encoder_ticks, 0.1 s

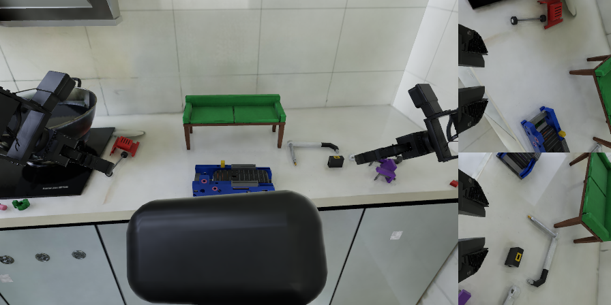R joints -95 -83 70 -93 -85 62 24, 537 -398 121, 61 44 -66, 44 -88 -17, 28. L joints -130 73 -95 -105 123 73 18, 483 272 174, 55 -32 -77, -50 -86 0, 25. Camera -67 20 562, 83 -7 -55, -8 -100 0
972,1109,2849,986,1081,2750,2319,28,574,2873,966,855,3445,2883,2249,25

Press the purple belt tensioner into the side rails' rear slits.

977,1098,2847,1022,1032,2757,2253,30,574,2873,966,855,3445,2883,2249,26
